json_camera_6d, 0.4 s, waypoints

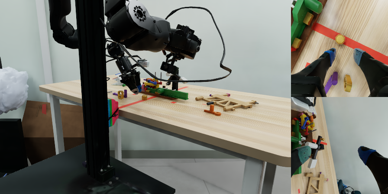R 103 -172 775, -8 -15 99, 37 -92 -11, 93. L -32 -23 870, 46 88 9, -25 23 -94, 36. Camera 230, 0 -97 -25
{"right": {"position": [0.103, -0.172, 0.775], "rotation": [-0.927, -0.352, -0.128, 0.366, -0.924, -0.109], "gripper": 0.093}, "left": {"position": [-0.032, -0.023, 0.870], "rotation": [0.852, -0.412, -0.324, -0.249, 0.225, -0.942], "gripper": 0.036}}

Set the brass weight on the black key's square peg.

{"right": {"position": [0.103, -0.172, 0.776], "rotation": [-0.927, -0.351, -0.129, 0.365, -0.925, -0.109], "gripper": 0.094}, "left": {"position": [-0.026, -0.029, 0.876], "rotation": [0.840, -0.416, -0.349, -0.267, 0.243, -0.932], "gripper": 0.036}}
